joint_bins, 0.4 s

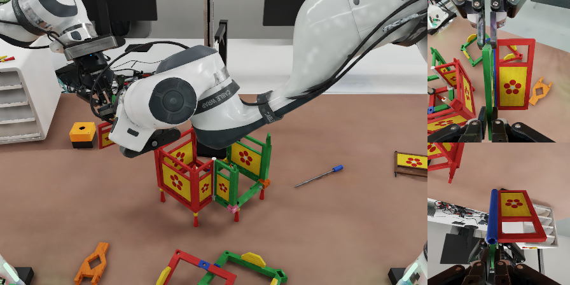R joints 95 18 -16 -101 -74 139 -82, 242 210 382, 76 45 -47, -53 84 -6, 7. L joints -42 -10 18 -130 -32 98 136, 311 250 319, -53 -42 -74, -55 83 -7, 7. Camera -502 0 817, 81 -1 -59, 0 -100 1

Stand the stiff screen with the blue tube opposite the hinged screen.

128 127 128 127 127 128 129 0 129 127 129 127 126 129 129 62
